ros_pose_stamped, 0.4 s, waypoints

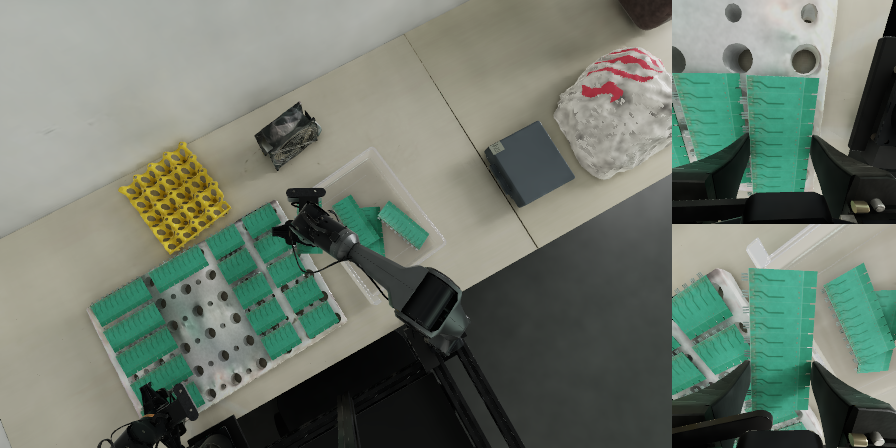R 337 -133 117, 5 4 -100, -46 -88 -6, 59. L 136 339 62, 6 1 -100, -100 -2 -6, 59. Camera 194 -121 1111, 13 -8 -99, -48 -88 0
right_pose: {position: {x: 0.3365, y: -0.1329, z: 0.1174}, orientation: {x: -0.971, y: 0.239, z: -0.021, w: 0.026}}
right_gripper: {position: 0.0594}
left_pose: {position: {x: 0.1361, y: 0.3393, z: 0.0623}, orientation: {x: -0.715, y: 0.699, z: -0.017, w: 0.022}}
left_gripper: {position: 0.0593}

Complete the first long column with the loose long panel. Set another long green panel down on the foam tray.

right_pose: {position: {x: 0.3268, y: -0.0948, z: 0.1204}, orientation: {x: -0.996, y: 0.084, z: -0.020, w: 0.031}}
right_gripper: {position: 0.0488}
left_pose: {position: {x: 0.1348, y: 0.3371, z: 0.0550}, orientation: {x: -0.718, y: 0.696, z: -0.019, w: 0.019}}
left_gripper: {position: 0.0184}
